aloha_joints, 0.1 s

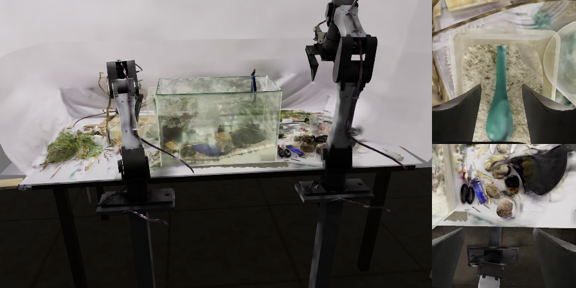R joints -11 86 111 -87 -6 -10, 277 -352 301, 47 1 -88, 1 -100 -1, 87. L joints 11 137 124 -47 13 20, 553 394 70, 52 -13 -84, -22 -98 1, 53. Camera -911 157 578, 91 -9 -40, -10 -100 0
[0.195, 2.395, 2.168, -0.820, 0.228, 0.352, 0.60, -0.188, 1.499, 1.930, -1.524, -0.103, -0.170, 1.00]

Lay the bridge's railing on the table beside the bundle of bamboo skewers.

[0.195, 2.388, 2.285, -0.926, 0.230, 0.354, 0.62, -0.188, 1.499, 1.930, -1.524, -0.103, -0.170, 1.00]
